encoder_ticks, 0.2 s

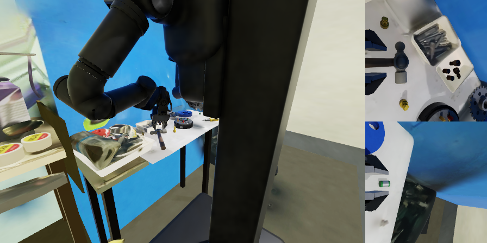R joints 95 -167 -19 -99 90 -75 34, 292 -437 56, 28 -76 -59, -94 -33 -2, 26. L joints -15 40 -68 -129 74 47 66, 220 15 69, 44 -24 -86, -57 -82 -6, 35. Camera -402 537 393, 62 -70 -35, -75 -66 0
3133,143,1837,917,3073,1189,2439,26,1873,2501,1272,579,2890,2583,2797,35

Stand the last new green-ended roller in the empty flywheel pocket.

3142,140,1846,923,3082,1187,2437,27,1873,2501,1272,579,2890,2583,2797,36
